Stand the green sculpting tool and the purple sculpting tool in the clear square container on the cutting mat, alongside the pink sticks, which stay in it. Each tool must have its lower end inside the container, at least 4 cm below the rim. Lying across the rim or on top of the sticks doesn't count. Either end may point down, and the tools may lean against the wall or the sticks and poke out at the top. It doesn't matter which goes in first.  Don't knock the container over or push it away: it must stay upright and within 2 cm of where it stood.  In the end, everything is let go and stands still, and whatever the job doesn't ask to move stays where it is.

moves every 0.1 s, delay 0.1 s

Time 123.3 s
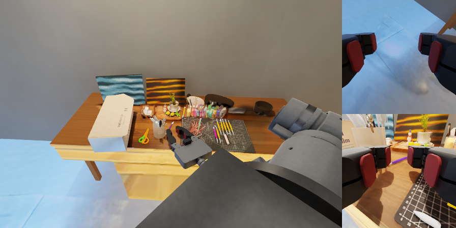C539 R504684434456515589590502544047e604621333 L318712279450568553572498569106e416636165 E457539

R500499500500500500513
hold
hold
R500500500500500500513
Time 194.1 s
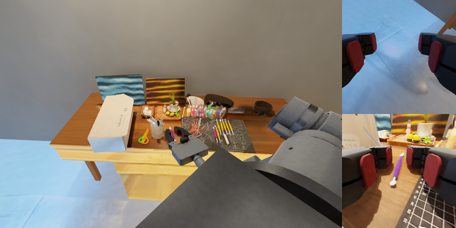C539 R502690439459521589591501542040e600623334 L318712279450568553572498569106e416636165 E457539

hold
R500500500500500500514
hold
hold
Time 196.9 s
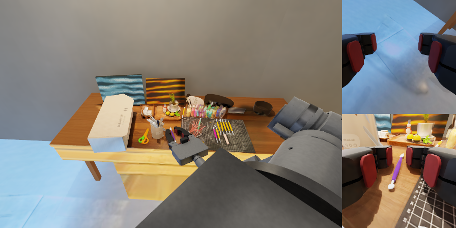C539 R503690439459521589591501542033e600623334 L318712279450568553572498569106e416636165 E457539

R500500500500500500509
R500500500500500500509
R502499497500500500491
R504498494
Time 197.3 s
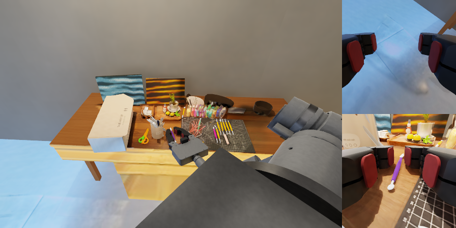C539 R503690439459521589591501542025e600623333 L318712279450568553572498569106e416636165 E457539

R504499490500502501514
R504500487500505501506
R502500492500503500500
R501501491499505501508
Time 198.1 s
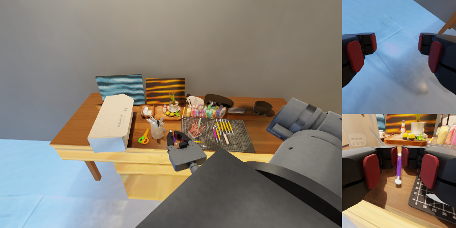C539 R504690431470520593595503530027e595628326 L318712279450568553572498569106e416636165 E457539

R501503499
R500502500500500500472
R500502500499500500483
R500500500
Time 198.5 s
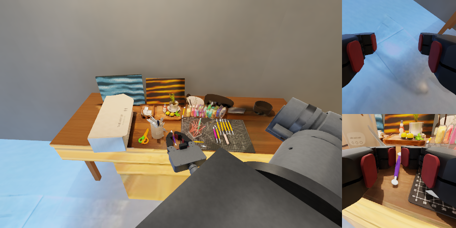C539 R505691431471520594596503529008e593629325 L318712279450568553572498569106e416636165 E457539

hold
R500496500
R500493500
R501485497
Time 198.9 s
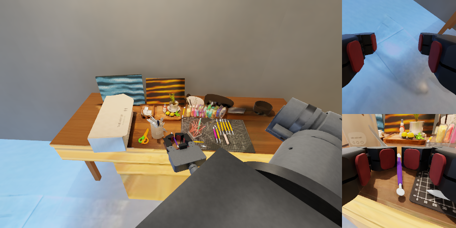C539 R505690431471521593596504529002e594628325 L318712279450568553572498569106e416636165 E457539

R502479495
R504471490
R506465486
R505478491
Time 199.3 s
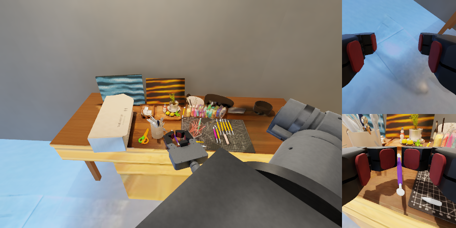C539 R505680427471521593596504529002e599627325 L318712279450568553572498569106e416636165 E457539

R502494498
hold
hold
hold
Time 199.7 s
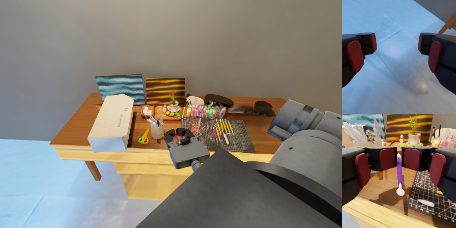C539 R506676426471521593596504529002e601626324 L318712279450568553572498569106e416636165 E457539

R501502504500502500499
R501505507500503500499
R501510512500505500499
R501515516500507500499
R502517517500507500499
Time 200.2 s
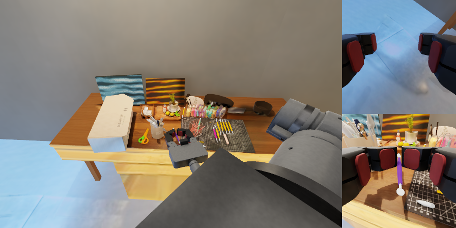C539 R507680430476521595597503523002e596628324 L318712279450568553572498569106e416636165 E457539

R501517517500506500499
R500515515500505500499
R499514512
R498511507
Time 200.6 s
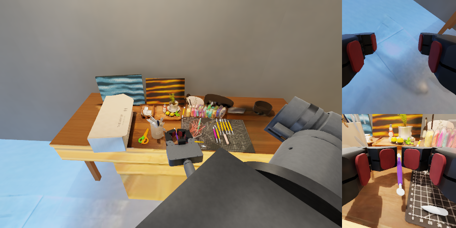C539 R508687437485521597599503515002e586631324 L318712279450568553572498569106e416636165 E457539

R499509504
R499505501
R500503500
R500501500500500500526
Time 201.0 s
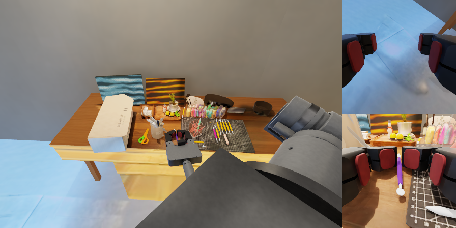C539 R509691438485521597599503515002e583631324 L318712279450568553572498569106e416636165 E457539

R499500500500500500526
R498498500500500500525
hold
R500496499
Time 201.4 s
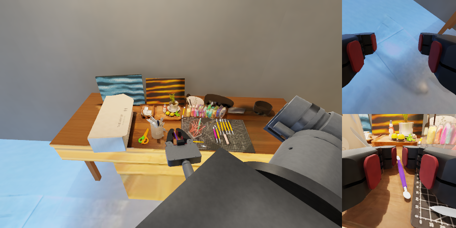C539 R507690438485521597599503515031e583631324 L318712279450568553572498569106e416636165 E457539

R500493499
R501490495500500500509
R502488491501500500529
R503487482500500500519
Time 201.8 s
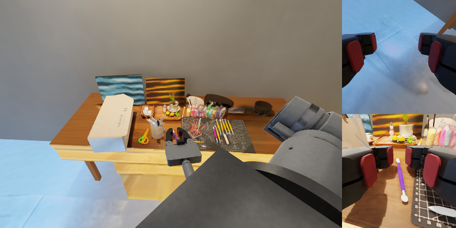C539 R507688436485521597599503515031e585631323 L318712279450568553572498569106e416636165 E457539

R505486474500500500529
R507486468500500500540
R507487463500500500540
R506489464500500499528
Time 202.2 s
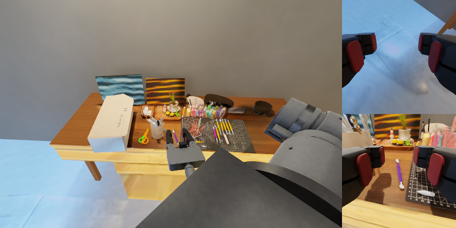C539 R510682425485521597599504515086e590631319 L318712279450568553572498569106e416636165 E457539

R506491466500500499517
R504493474500500500507
R503495482
R502497488
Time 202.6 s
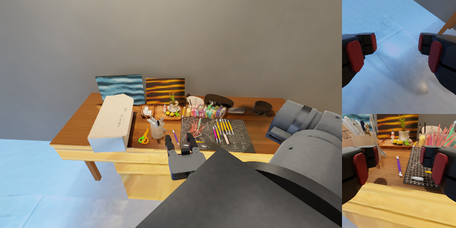C539 R512679413485521597599503515106e593632313 L318712279450568553572498569106e416636165 E457539

R502498494
R501499497
hold
hold
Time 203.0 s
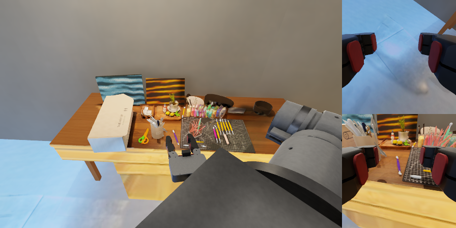C539 R513678411485521597599503515106e594632311 L318712279450568553572498569106e416636165 E457539

hold
R499502503500499499460
R499504506500497499460
R498506508501496498484
R499507511501497498482
R499505509
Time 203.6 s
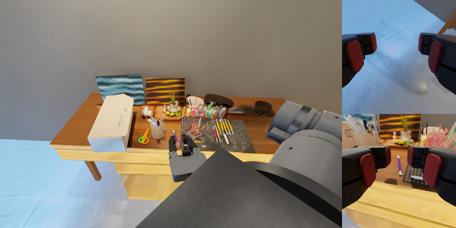C539 R512680413482521596598501519047e595631313 L318712279450568553572498569106e416636165 E457539

R499506508500498499500
R498508509500498499510
R498508510500498499500
R498508510500498499505
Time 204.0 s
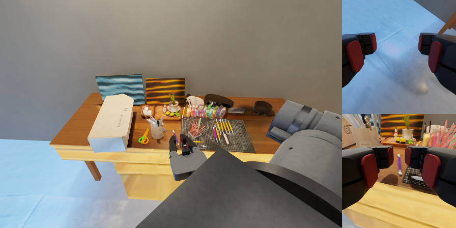C539 R511683416479521596598499522037e596630316 L318712279450568553572498569106e416636165 E457539

R498509510500499499509
R498509510
R498510509
R498511508500500500513
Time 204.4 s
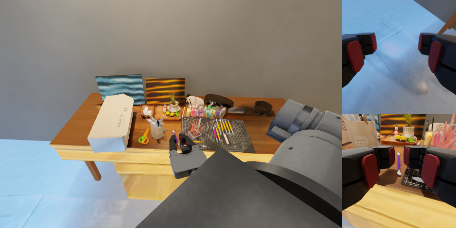C539 R511686421478521595597498523040e595630318 L318712279450568553572498569106e416636165 E457539

R498510505
R499508502
R499506501500500501468
R499504501500500501460
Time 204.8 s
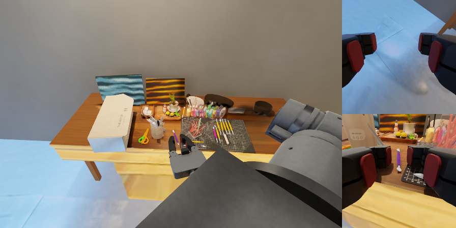C539 R510690423478521595597498523029e593631319 L318712279450568553572498569106e416636165 E457539

hold
R500500500
R500496500
R501494500
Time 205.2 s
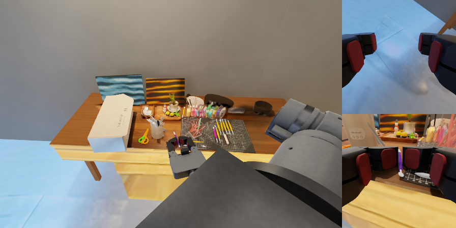C539 R510691423478520595597499523002e592631319 L318712279450568553572498569106e416636165 E457539

R501485498
R501479497
R502470495
R503464493
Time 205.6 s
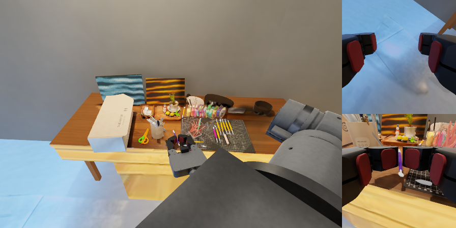C539 R509684421478521595597499523002e595630319 L318712279450568553572498569106e416636165 E457539

R503478496
R502495500
hold
hold
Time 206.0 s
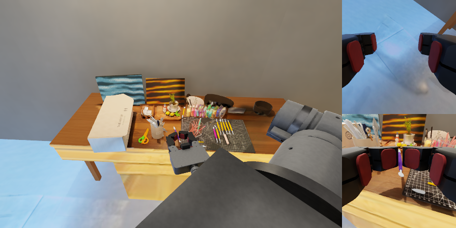C539 R510676420478520595597499523002e599629319 L318712279450568553572498569106e416636165 E457539

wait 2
R501495500498500504499
R502491501495499509499
R503486503492499515499
R506482505490499519499
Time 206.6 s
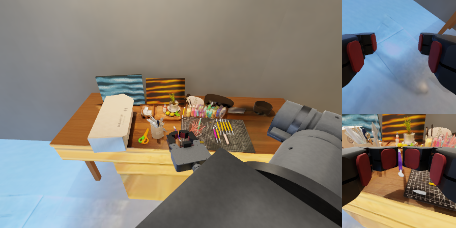C539 R510674420475523594597510523002e604626320 L318712279450568553572498569106e416636165 E457539

R507480508487499521499
R507481510485498521499
R509480513484498521499
R508481513483498520499
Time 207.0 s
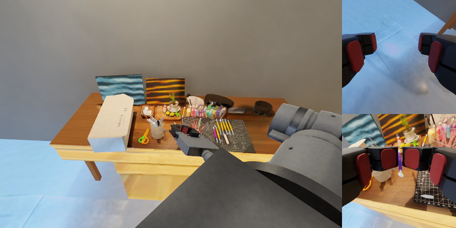C539 R513666424465532588588544519002e620615325 L318712279450568553572498569106e416636165 E457539

R509483514482498519499
R509484515481498519499
R509485514479498517499
R510485515478498516499
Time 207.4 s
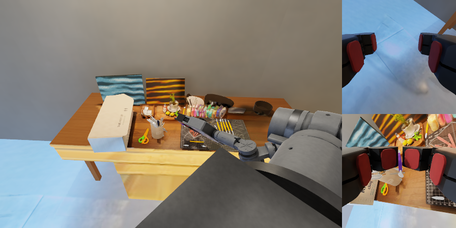C539 R518659431452542577571571505002e635594332 L318712279450568553572498569106e416636165 E457539

R510484516477499514499e519440510
R511486515476499512499e511442512
R512484515476501511499
R512487512474503510499
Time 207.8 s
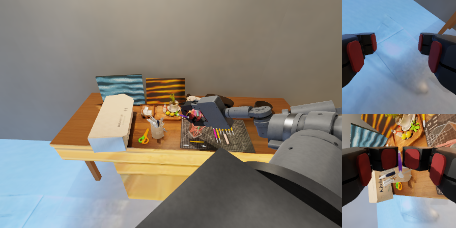C539 R523652438442555560555581479002e642567338 L318712279450568553572498569106e416636165 E457539

R513485512474505508499
R512487508478505505499
R506496503485503502499
R510499500483504501499
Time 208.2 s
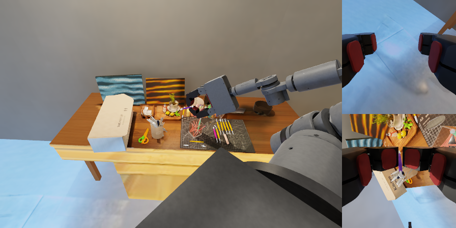C539 R528644444439565546543576451002e637541348 L318712279450568553572498569106e416636165 E457539

R511499499487504500499
R516501497484507499499
R518492497479511499499
R522490496478513498499
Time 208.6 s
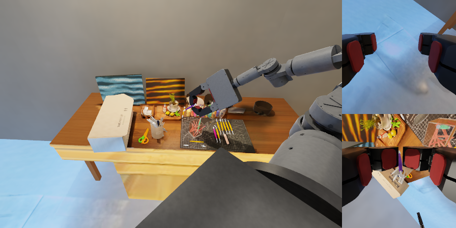C539 R533642444442573535535562429002e633535352 L318712279450568553572498569106e416636165 E457539

R521492489479515498499
R520493485479517498499
R518494485481519498499
R517496484482520498499
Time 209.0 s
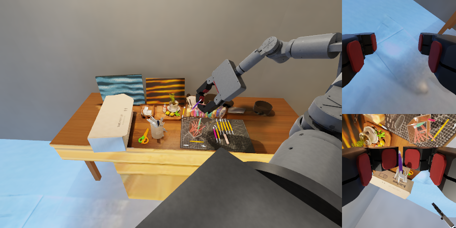C539 R542639440450583523515535408002e630533354 L318712279450568553572498569106e416636165 E457539

R516498482484520498499
R517498482485521498499
R515500483487520499499
R513503485489519499499
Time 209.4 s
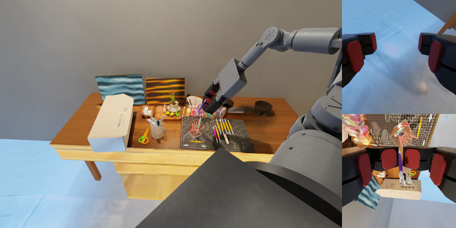C539 R548638433458589517485512402002e630533354 L318712279450568553572498569106e416636165 E457539

R511505490492516499499
R509506493494513500499
R506506496496509500499
R504505499498506500499
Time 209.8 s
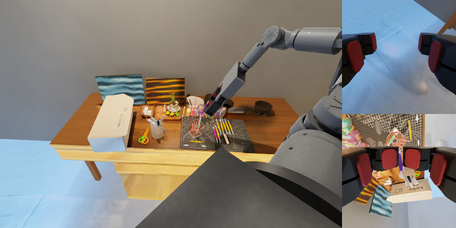C539 R552640428461591515464501407002e631533353 L318712279450568553572498569106e416636165 E457539

R502503500499503500499
hold
hold
hold
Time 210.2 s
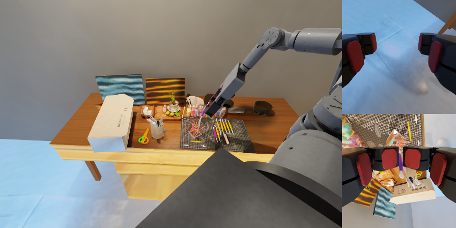C539 R552641428462591516461499408002e631533353 L318712279450568553572498569106e416636165 E457539

R497506502
R494511504
R495516503
R496518502
R496521502
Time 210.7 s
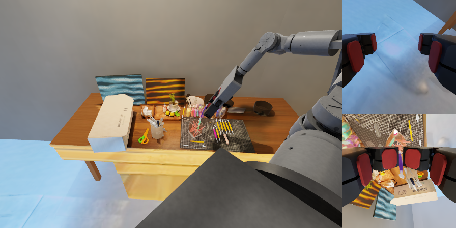C539 R551646429462591516460499408002e630533355 L318712279450568553572498569106e416636165 E457539

R495523502
R495524502
R495524502
R496523502
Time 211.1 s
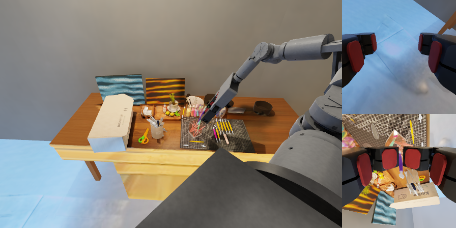C539 R549655430462591516461500408002e627534357 L318712279450568553572498569106e416636165 E457539

R496521502
R497518501
R497514501
R498510501
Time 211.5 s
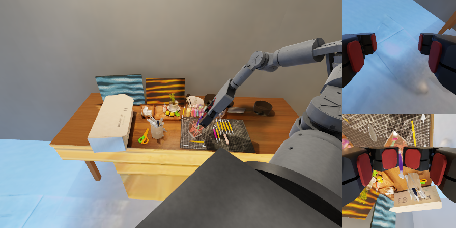C539 R548663431462591516461500408002e624535360 L318712279450568553572498569106e416636165 E457539

R499507501
R500504500e494498503
Re495497502
R498498502
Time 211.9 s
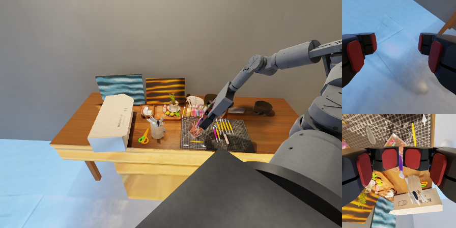C539 R548667430463591515460499408002e623535361 L318712279450568553572498569106e416636165 E457539

hold
hold
hold
hold
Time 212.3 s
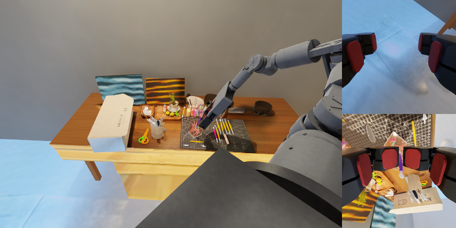C539 R547666431462591516461499408002e622534361 L318712279450568553572498569106e416636165 E457539

hold
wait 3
R501494499499500500540
R502487499499500500540
R502483499500500500540
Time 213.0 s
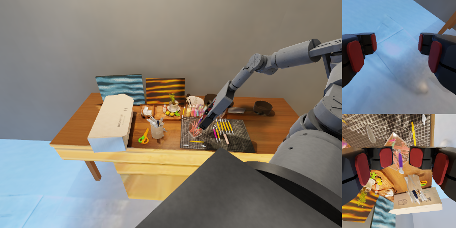C539 R548665431462591515461499408029e623534361 L318712279450568553572498569106e416636165 E457539

R503483498500500499540
R504479498500500500540
R505475498501500500531
R509476497501500500520
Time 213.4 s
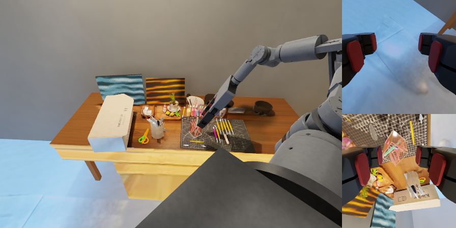C539 R549657430463592515461499408095e626533358 L318712279450568553572498569106e416636165 E457539

R513476496500500500506
R520481495
R525484495
R527490495
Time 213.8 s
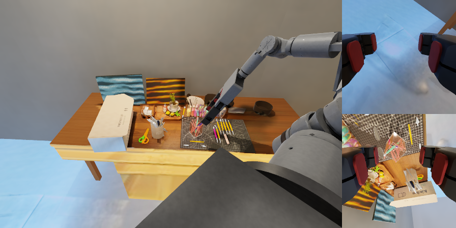C539 R555648428462591515461499408106e631534353 L318712279450568553572498569106e416636165 E457539

R526495495
R518497496
R512499497
R506500499
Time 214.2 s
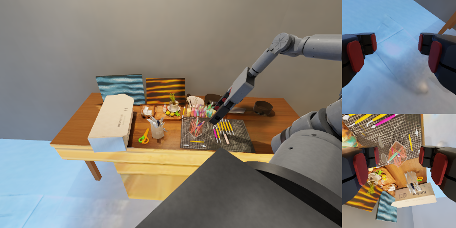C539 R564645426462591515460499408106e636536348 L318712279450568553572498569106e416636165 E457539

hold
hold
hold
hold
